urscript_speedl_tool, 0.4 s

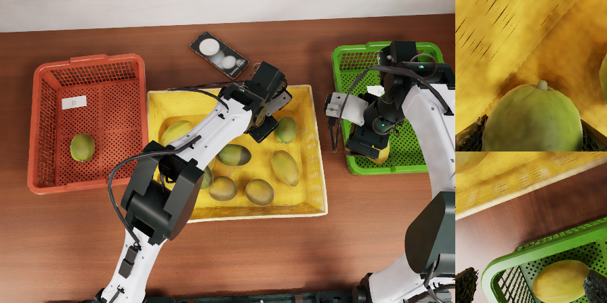R 262 752 313, -16 99 4, 31 1 95, 79. L 59 859 398, 15 94 32, 67 14 -73, 57. Camera 898, -1 94 35, 100 1 0

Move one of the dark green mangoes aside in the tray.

speedl(in_tool([0.064, -0.026, 0.012, 0.00, 0.00, 0.00]), a=5) # right
rq_move(29) # right
speedl(in_tool([0.026, -0.036, -0.062, -0.01, 0.01, 0.01]), a=5) # left
rq_move(106) # left
